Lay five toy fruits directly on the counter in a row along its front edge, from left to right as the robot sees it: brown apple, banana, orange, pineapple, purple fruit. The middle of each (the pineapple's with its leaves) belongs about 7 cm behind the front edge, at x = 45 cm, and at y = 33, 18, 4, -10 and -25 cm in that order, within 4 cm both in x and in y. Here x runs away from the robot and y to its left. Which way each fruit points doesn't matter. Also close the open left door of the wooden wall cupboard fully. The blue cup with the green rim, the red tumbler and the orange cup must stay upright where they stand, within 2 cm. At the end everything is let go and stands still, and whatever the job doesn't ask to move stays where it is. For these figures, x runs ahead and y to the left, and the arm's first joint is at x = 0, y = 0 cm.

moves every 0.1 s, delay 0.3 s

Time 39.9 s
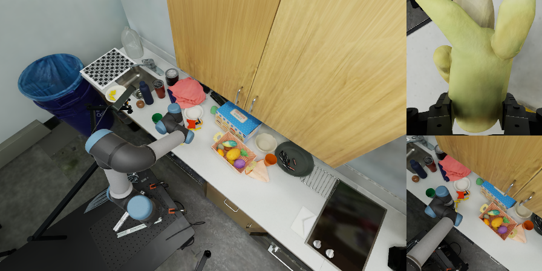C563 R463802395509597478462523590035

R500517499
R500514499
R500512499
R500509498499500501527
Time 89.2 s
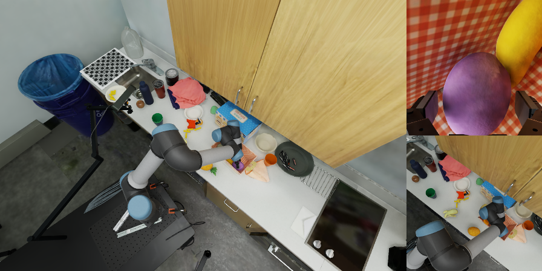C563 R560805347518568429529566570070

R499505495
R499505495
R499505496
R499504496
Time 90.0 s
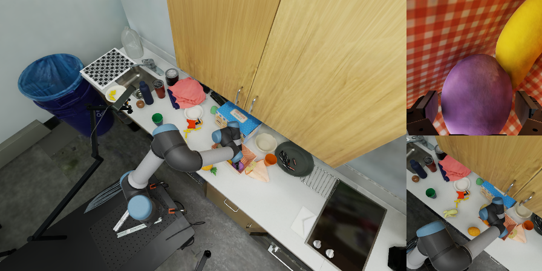C563 R560806346517568428529566569070

R500499501500500499484
R500499501500500499460
R500499501500500500460
R500499501500500500460
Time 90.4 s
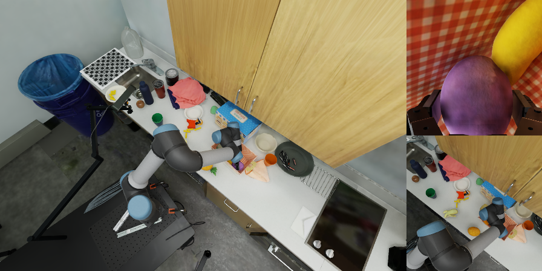C563 R560807345517567428529566569061

R500498502500500500460
R500498502500500500460
R500498502500500500460
R500499501501500500460
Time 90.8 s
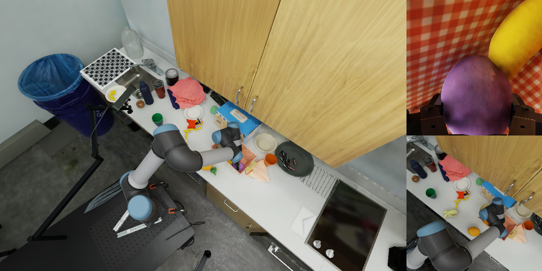C563 R560807345517567428529566569046

R501499501
hold
hold
hold
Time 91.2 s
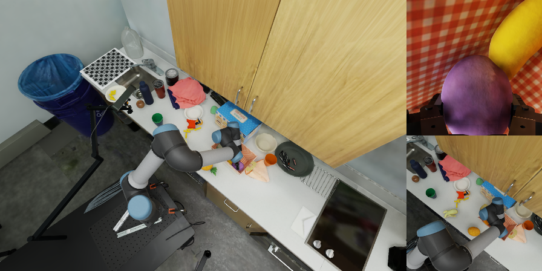C563 R560807345517567428529566569046

hold
R501496500
R500494499
R500488499
R500483499
R500480499
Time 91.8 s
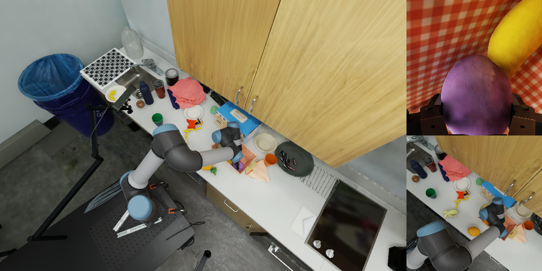C563 R560807345517568428529566569046

R500477499
R500476499
R500475499
R500477499
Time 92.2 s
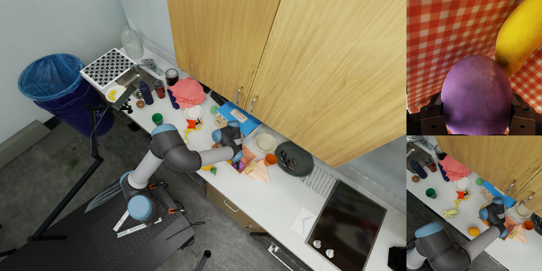C563 R560803346517568429529566570046

R500477499
R500477499
R499476499
R499476499
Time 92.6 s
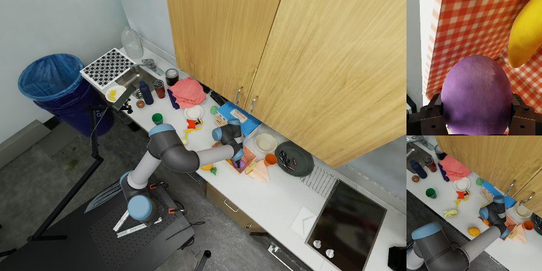C563 R560798346517568429529566570046

R499475499
R500475499
R500477499
R500477499
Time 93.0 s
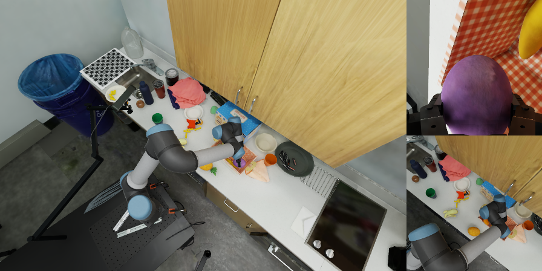C563 R560792345517568429529566570046

R500477499
R500476499
R499476499
R499475498
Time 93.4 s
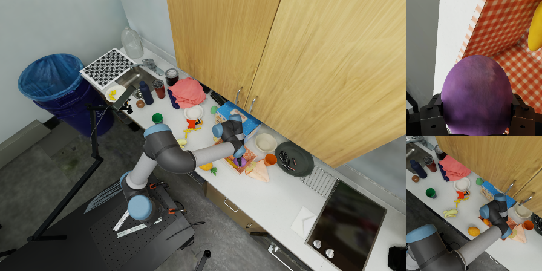C563 R560786346517568429529566570046

R499475498
R500477499
R500483499
R500489499
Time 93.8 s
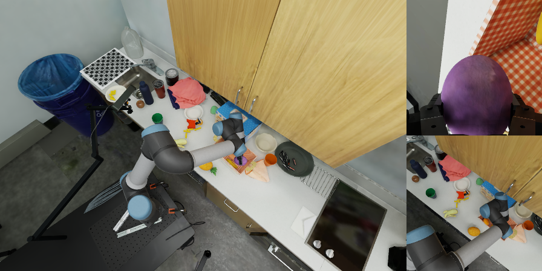C563 R560781345517568429529566570046

R500494499
R500497499
hold
hold
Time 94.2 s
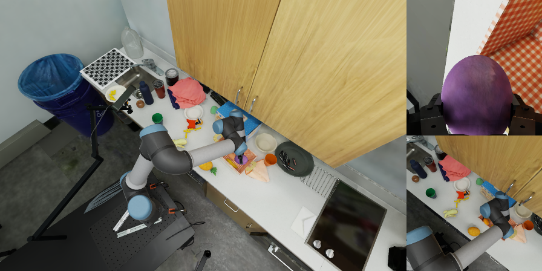C563 R560776345517568429529566570046

hold
hold
R498502496501501501490
R494506487505501505490
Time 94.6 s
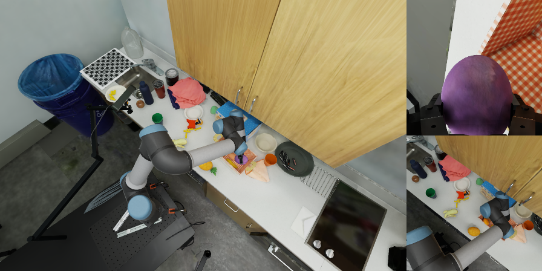C563 R560776345517568429529566569046

R487513474511501509490
R478520462518500514490
R470527453525498517490
R462530449531495519490
R457531450535492517490
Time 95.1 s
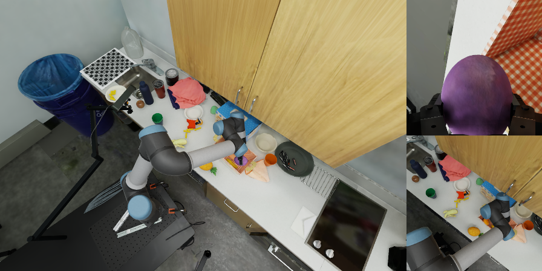C563 R559776344515570430529565571046

R455530455538488514490
R455526463538486510490
R458521471535485506490
R464516480530486502490
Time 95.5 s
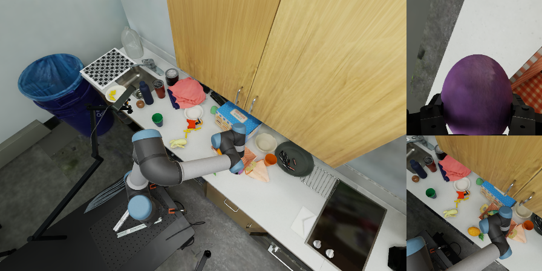C563 R551782332506585447519551584046

R473511487523489500490
R482508493515492499490
R489505496509495499490
R493504498504497499490
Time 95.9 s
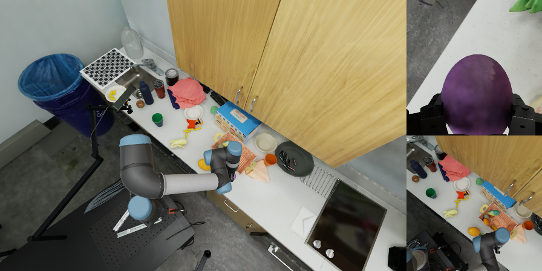C563 R541788324503597476506524597046

R496503499
R497503500
R497503500
R498503500
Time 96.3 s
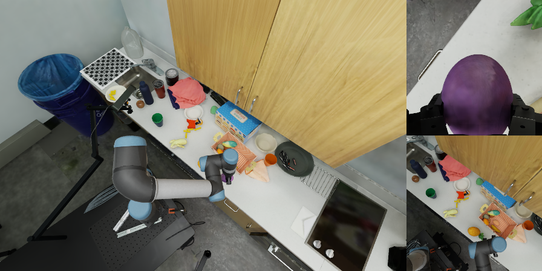C563 R537789322506599488500512599046

R498502500
hold
hold
hold
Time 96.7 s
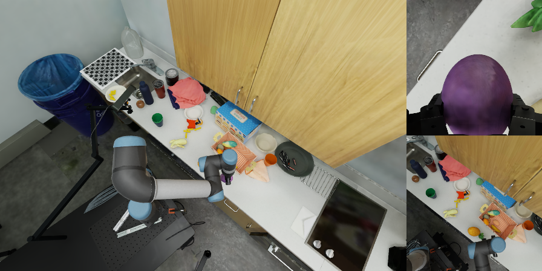C563 R537789322506599488500512599046

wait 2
R501505501
R501511501
R501517501
R500522501
R500525501
R499527501
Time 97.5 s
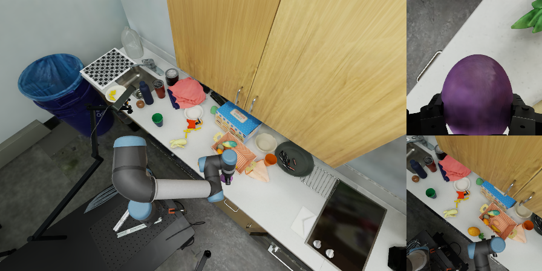C563 R536790322506599489500512599046

R499527501
R499522501
R499522501500500501490
R499523501
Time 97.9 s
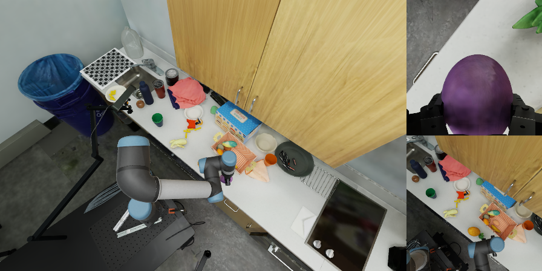C563 R537795322506599489500511599046

R499524501
R499526501
R499527501
R499527501
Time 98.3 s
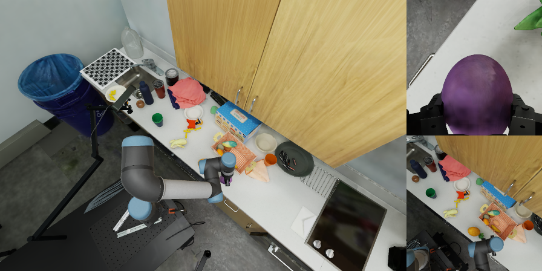C563 R537800322506599489500511599046

R499528501
R499522501
R499520501
R499517501
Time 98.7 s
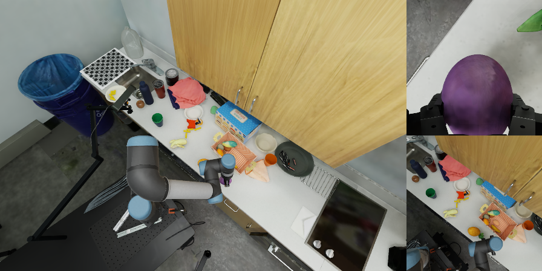C563 R537806322506599489500511599046

R499514501
R499511501
R499508501501500501528
R499507501501500501528
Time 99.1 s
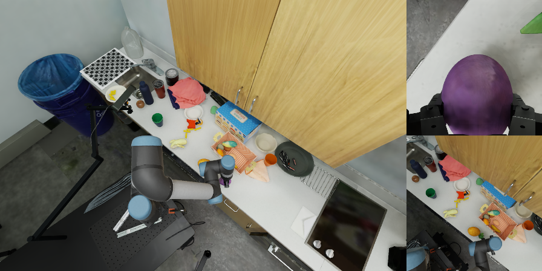C563 R537810322506599489500511599046

R499506500501500501528
R499505500500500501528
R499502500500500501524
R499499500500500501510
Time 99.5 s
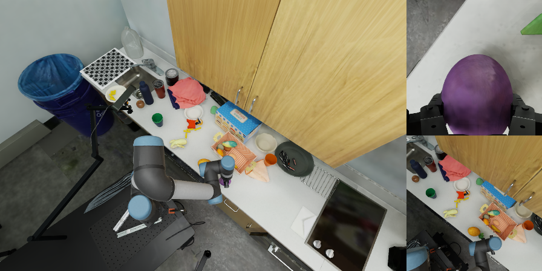C563 R537812322506599489500511599046

R499493500
R499487501
R500481502
R500477502
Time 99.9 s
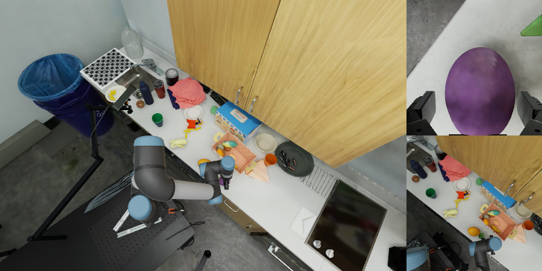C563 R537812322505599489500511599074

R500477502
R501476502
R501475502
R501474502
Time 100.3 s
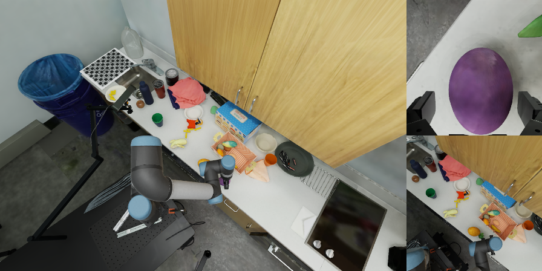C563 R536810322504599489500511599075

R501474502
R501475502
R501475502
R501474502
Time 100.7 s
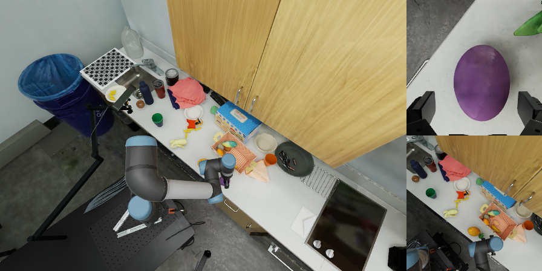C563 R536804322504599489500511599075

R502474502
R502473501
R502475501
R501481501
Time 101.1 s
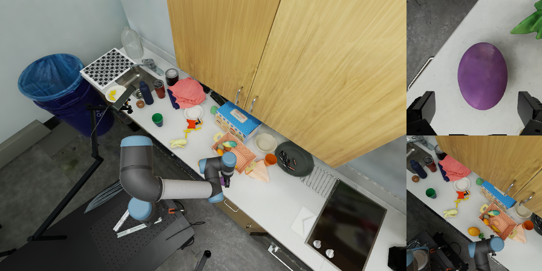C563 R536798323504599489500511599075

R501487501
R501492501
R502495501
R502496501
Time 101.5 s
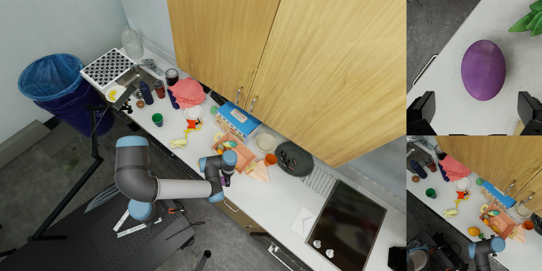C563 R536792323504599489500511599075

R502497501
R501498501
hold
hold
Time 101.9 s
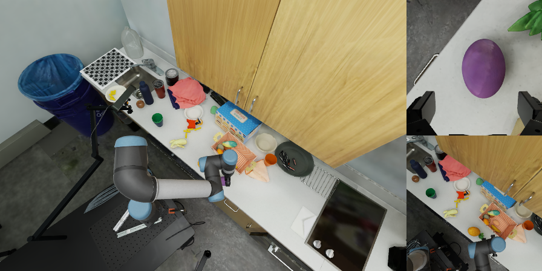C563 R536791323505599489500511599075

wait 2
R499501510500495499500
R497500535501483499500
R492499569502467498500
R484498602503451497500
R475498624504440496500
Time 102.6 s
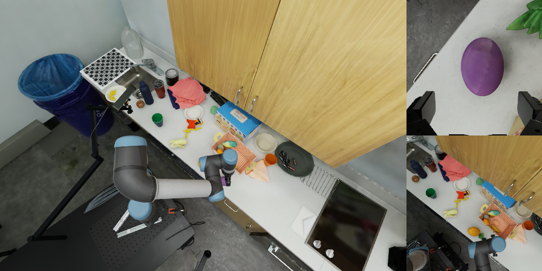C563 R536790323505599489500511599075

R477499602503451497500
R473499597503453497500
R475500577502463497500
R481500554501474498500
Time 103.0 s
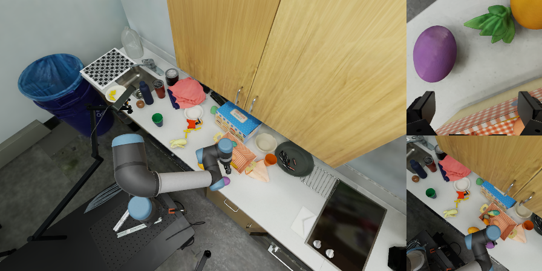C563 R534789344510599494465509593075

R488501534501483499500
R493502518500491499500
R497502509500496500500
R499502504
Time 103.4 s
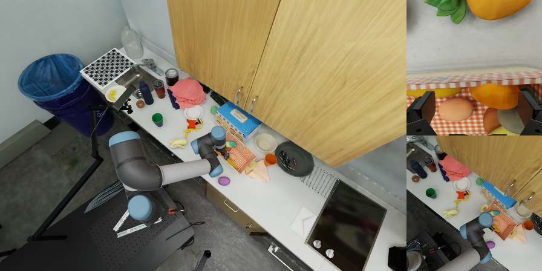C563 R529789364514599500437509577075

R500502502
R500502501
R500502500
hold
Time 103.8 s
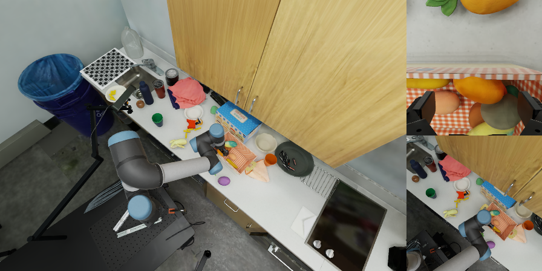C563 R528789367514599501433509574075

hold
hold
hold
hold
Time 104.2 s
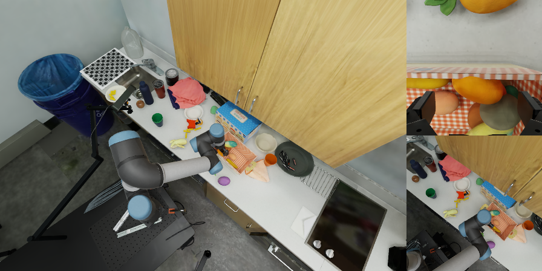C563 R528789368514599501433509574075

R501505500
R502510500499500501500
R502514501
R502516501
R503517501498500501500
R503516501
R502515500
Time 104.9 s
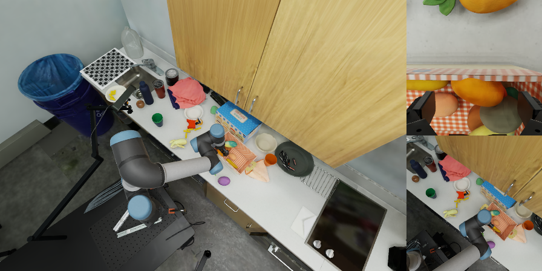C563 R528791368513599501433509574075

R502513500
R502512500
R501511500
R500511500
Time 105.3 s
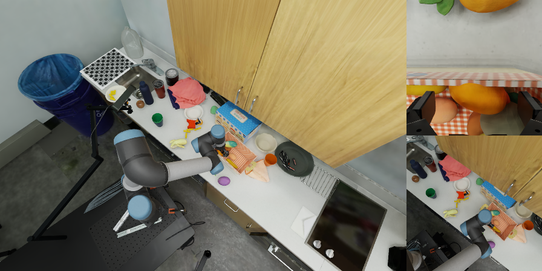C563 R529795368513599500433509574075

R500511500
R500510499
R499509499
R499509499
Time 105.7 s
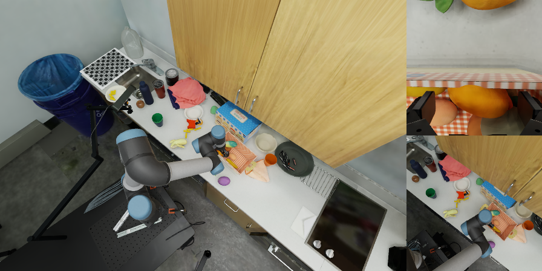C563 R529797368513599499433509574075

R499508499
R499508499
R499507499
R499506499
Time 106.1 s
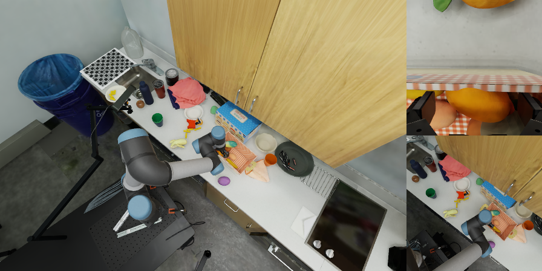C563 R530799368513599499433509574075

R499506499
R499505499
R499505498
R499505498
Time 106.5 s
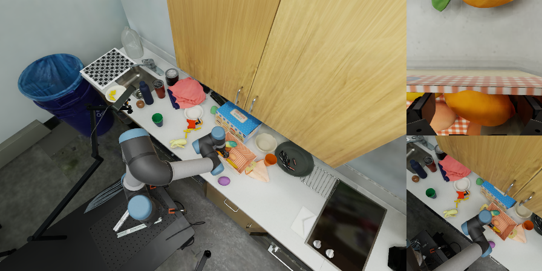C563 R530800368513599499433509574075

R499505498
R499504498
R499504499
R499503498500500501490
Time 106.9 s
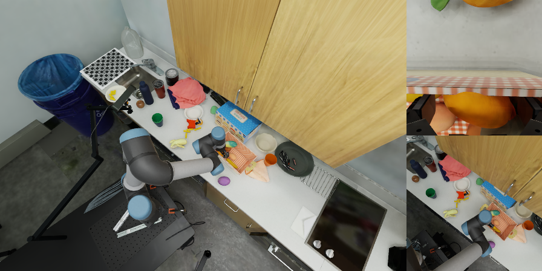C563 R530801368513599499433509574075

R499502498500500501490
R499502498500500501483
R499502499500500501483
R499501499500500500485
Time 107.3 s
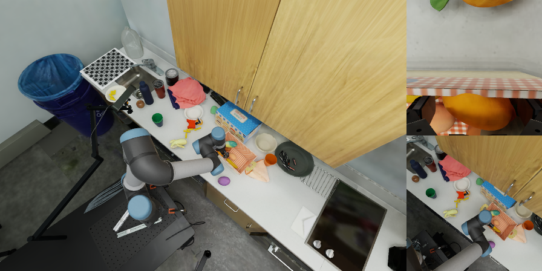C563 R530802368513599499433509574075

R499500500500500500487
R500500500500500500460
R500500500500500500460
R500499500500500500460
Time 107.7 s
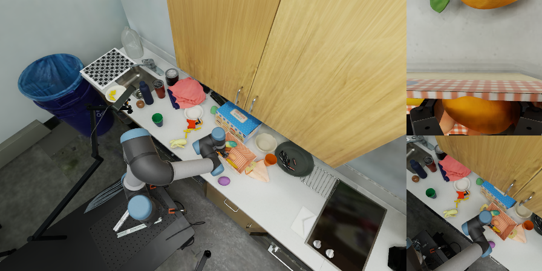C563 R530802368512599499433509574058

R500499500500500500460
R500499501500500500460
R500499501500500500460
R500499501500500500460
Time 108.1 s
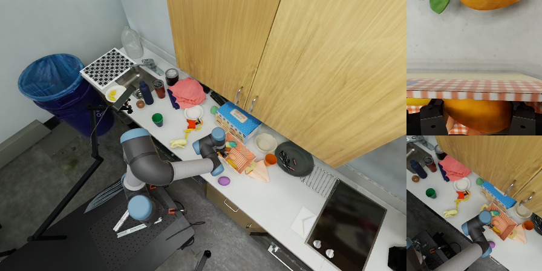C563 R529802368512599499433509574046

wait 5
R501496501
R501494500
R500488500
R500483500
R500479500
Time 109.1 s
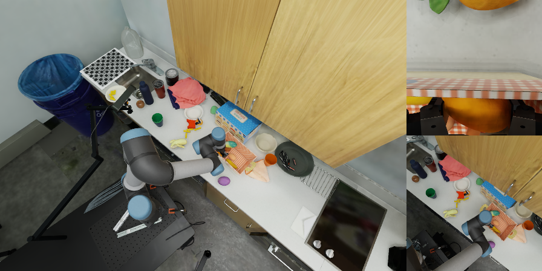C563 R529802368512599499433509574046

R500476500
R500475500
R500474500
R500474500
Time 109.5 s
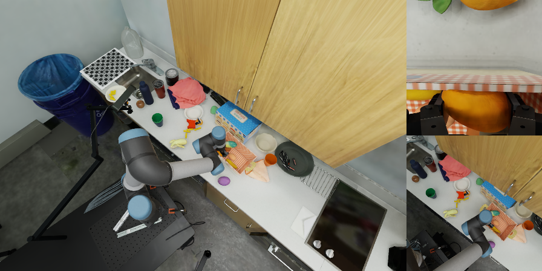C563 R529799368512599499433509574046

R500477500
R500477500
R500477500
R500476500
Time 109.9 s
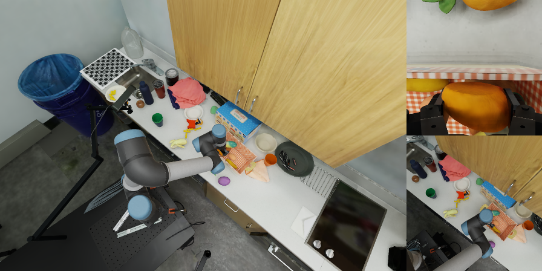C563 R529793368512599499433508574046

R500475500500499499490
R500474500
R500473500
R500473500
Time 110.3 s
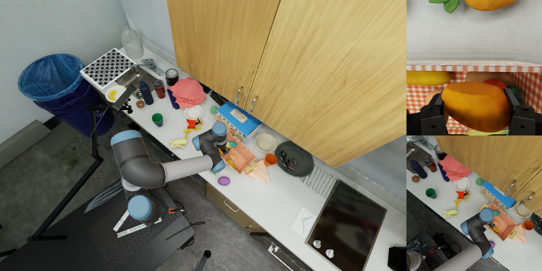C563 R529788368512599499433508574046

R500476499
R500483499
R500489499
R500493500
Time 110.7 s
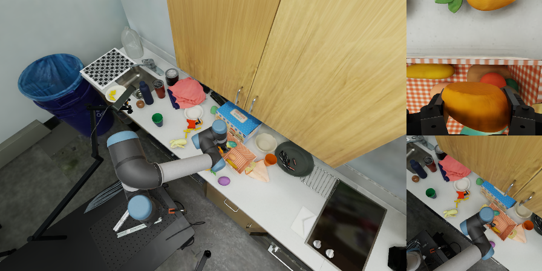C563 R529782368512599499432509573046

R501496500
R501497500
hold
hold
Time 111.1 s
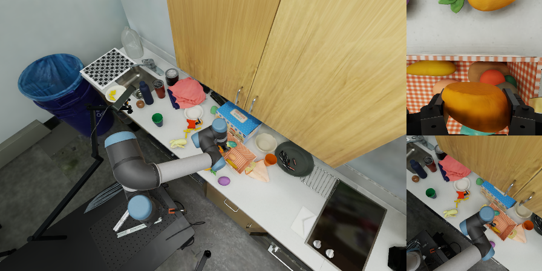C563 R529779368512599499432509573046

hold
hold
hold
R493504501500502500490
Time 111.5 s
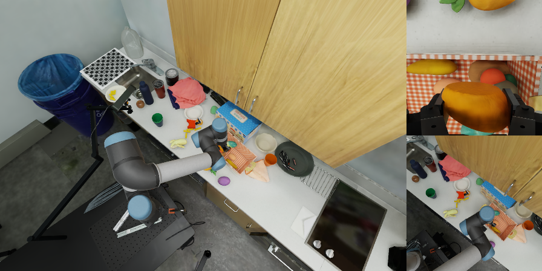C563 R529778368513599499432509573046

R475511505501505501490
R449522509501510501490
R420533512501516502490
R396543511501521503490
R381548506500524503490
R405539502500519502490
R406538496500519502490
